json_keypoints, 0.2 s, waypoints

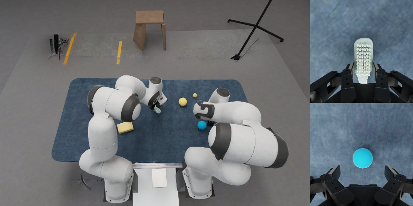R 322 -348 136, 1 0 -100, -100 -1 -1, 85. L 476 0 59, 1 1 -100, -66 75 0, 34. Camera -166 30 1181, 52 -2 -86, -4 -100 0
{"right": {"points": [321.1, -347.7, 255.7, 374.3, -347.4, 136.1, 269.4, -347.9, 135.4]}, "left": {"points": [475.7, -1.4, 179.4, 458.4, 20.0, 59.5, 494.3, -20.5, 59.3]}}

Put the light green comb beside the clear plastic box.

{"right": {"points": [321.1, -347.7, 255.8, 374.1, -347.4, 136.1, 269.6, -348.0, 135.5]}, "left": {"points": [495.7, 60.2, 188.7, 489.3, 68.1, 68.7, 502.6, 52.9, 68.7]}}
